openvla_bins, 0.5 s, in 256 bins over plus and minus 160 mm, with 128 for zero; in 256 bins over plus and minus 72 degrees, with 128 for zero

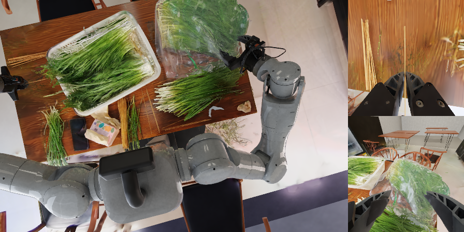R 217 -266 758, -48 -65 59, 81 -58 1, 79. L -708 -155 953, 4 -16 99, 24 96 15, 1. Camera 1019, 0 -2 -100

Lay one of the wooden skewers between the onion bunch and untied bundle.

128 128 128 128 128 128 255 127 128 158 128 128 128 0
